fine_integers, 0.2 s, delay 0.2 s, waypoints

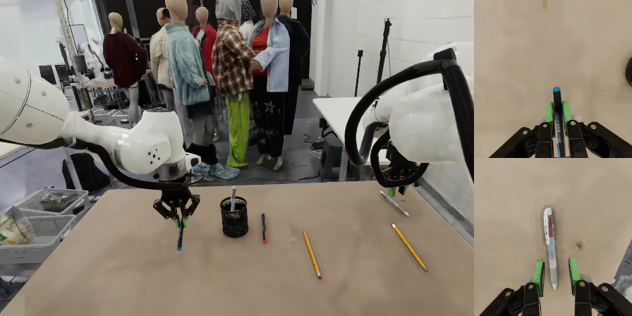R 661 -543 49, 1 -1 -100, 19 -98 1, 28. L 497 146 69, 0 0 -100, 16 -99 0, 9. Camera -148 -82 579, 90 7 -43, 5 -100 -7
66056,-54304,4882,31175,3050,85,2841,49666,14620,6872,31279,2531,13,936

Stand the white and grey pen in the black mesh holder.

66617,-54001,4466,31263,2991,78,2800,49680,14608,6910,31154,2454,-68,45
